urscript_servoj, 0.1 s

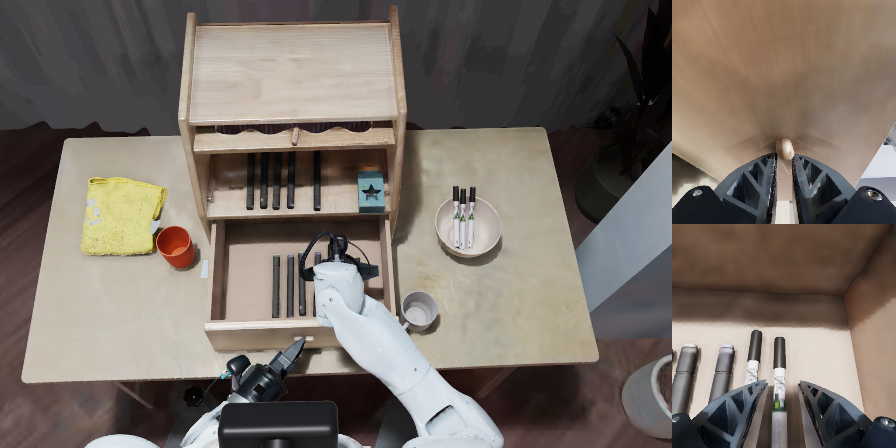R joints -72 -72 52 -104 79 50 -76, 466 -98 70, 58 -5 -81, 1 -100 7, 22. L joints 121 -61 -58 -112 -88 -3 -13, 293 -14 89, 77 -63 -11, 0 -17 99, 11. Camera -39 -46 1272, 45 -3 -89, -2 -100 2
servoj([-1.2631, -1.2547, 0.9019, -1.8198, 1.3744, 0.8703, -1.3263]) # right
rq_move(188) # right
servoj([2.1110, -1.0653, -1.0056, -1.9477, -1.5355, -0.0561, -0.2289]) # left
rq_move(222) # left

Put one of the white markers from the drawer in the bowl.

servoj([-1.2551, -1.2587, 0.8977, -1.8011, 1.3760, 0.8749, -1.3233]) # right
rq_move(190) # right
rq_move(255) # left
